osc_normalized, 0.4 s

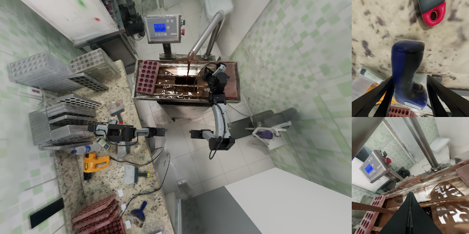R 445 -167 345, 93 26 -27, 6 -82 -57, 0. L -26 568 65, -20 16 -97, 10 -98 -19, 63. Camera 42 -7 957, 12 4 -99, 6 -100 -3

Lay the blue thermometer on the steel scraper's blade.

[-0.162, -0.082, 0.018, -0.209, 0.019, -0.023, 1.00, -0.277, -0.056, -0.032, 0.005, 0.000, 0.163, 0.55]
